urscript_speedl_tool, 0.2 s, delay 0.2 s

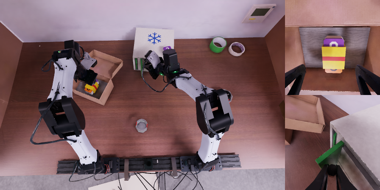R 19 770 466, -69 53 49, 57 -1 82, 15. L -286 766 382, 2 99 11, 93 2 -38, 75. Camera 894, 0 93 36, 100 0 0

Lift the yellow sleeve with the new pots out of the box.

speedl(in_tool([0.000, 0.000, 0.000, 0.00, 0.00, 0.00]), a=5) # right
rq_move(255) # right
speedl(in_tool([0.000, 0.001, 0.003, -0.01, 0.00, 0.00]), a=5) # left
rq_move(51) # left
